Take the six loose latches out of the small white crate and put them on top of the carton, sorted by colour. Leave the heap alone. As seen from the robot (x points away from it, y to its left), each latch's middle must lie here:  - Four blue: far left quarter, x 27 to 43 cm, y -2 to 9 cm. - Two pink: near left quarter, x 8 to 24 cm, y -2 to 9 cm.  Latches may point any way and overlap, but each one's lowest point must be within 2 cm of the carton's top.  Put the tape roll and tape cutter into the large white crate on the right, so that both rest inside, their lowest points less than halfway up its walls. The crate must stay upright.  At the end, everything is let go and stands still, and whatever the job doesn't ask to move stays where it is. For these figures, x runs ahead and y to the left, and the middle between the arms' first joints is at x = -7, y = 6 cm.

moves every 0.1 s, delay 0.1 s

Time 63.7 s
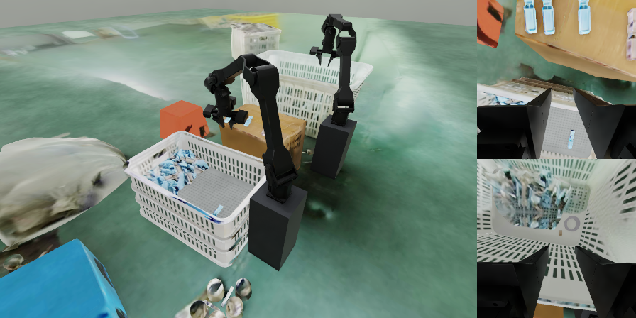C537 R631602622505598518591503458040 L488630471511596526594499465035

L486507428495504501500
L486507427495504502505
L486507427495504502505
L486509427494504502500
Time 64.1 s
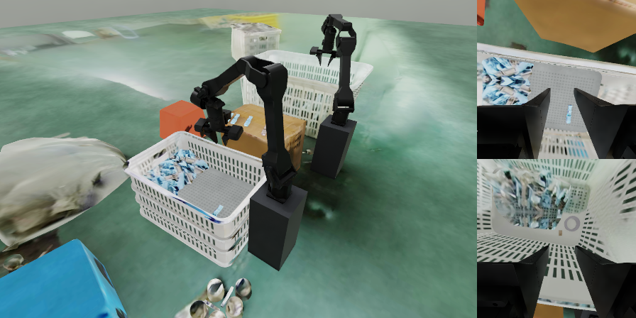C537 R631602622505598518591503458040 L482633442510598519592498460040

L486511428494504501500
L487519430495504501500
L488527433495504501500
L491541443496504502500
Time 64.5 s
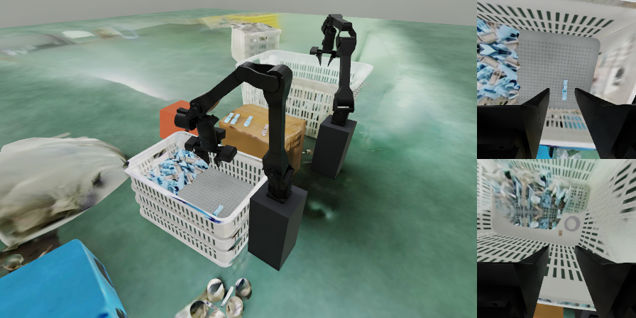C537 R631602622505598518591503458040 L477640414510599513589497455040

L493552450498502501500
L498563465
L499568477
L501557490
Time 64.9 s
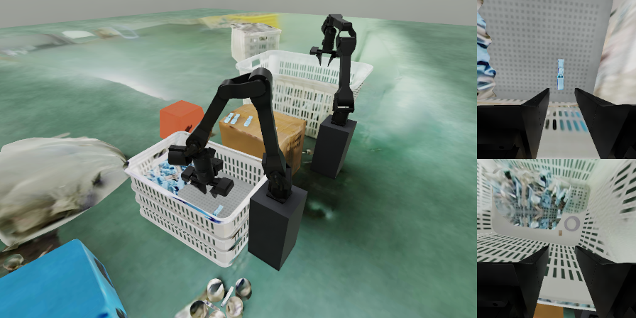C537 R631602622505598518591503458040 L476663399509599511588497453040

L502543495
L501521499
L502507500
hold
